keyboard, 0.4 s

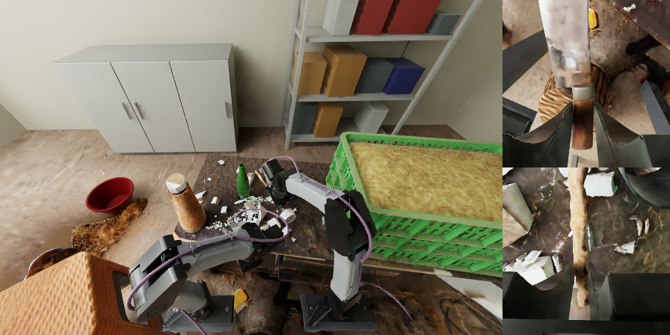R 119 724 476, 0 93 38, 90 -17 40, 14. L -30 748 231, -23 94 26, 89 10 44, 20. Camera 802, -1 71 70, 100 1 0

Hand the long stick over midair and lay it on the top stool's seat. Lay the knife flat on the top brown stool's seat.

R> a13 r50 s30 k1 e3 j15 x14 L> a92 r38 w7 k4 q21 j1 x20
